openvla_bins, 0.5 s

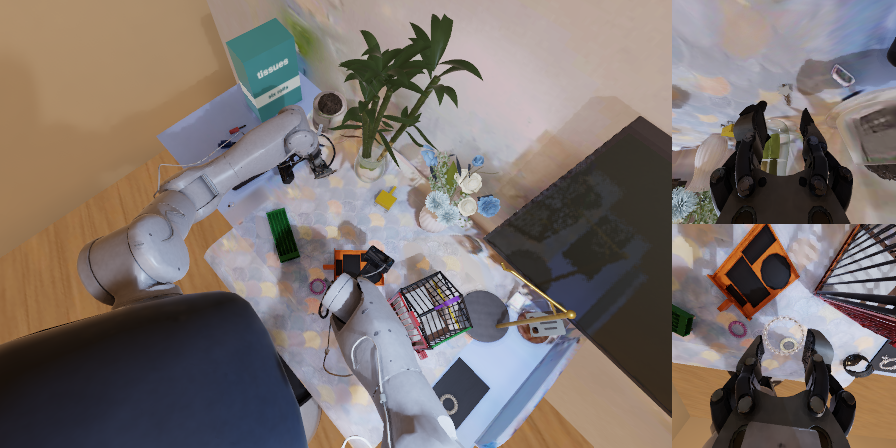R 72 188 875, 16 14 98, 81 55 -21, 55. L -47 -187 1096, 24 26 93, -33 -88 34, 43. Camera 1020, 0 -36 -93

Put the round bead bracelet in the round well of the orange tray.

140 112 172 134 128 120 88 128 128 128 128 128 128 90
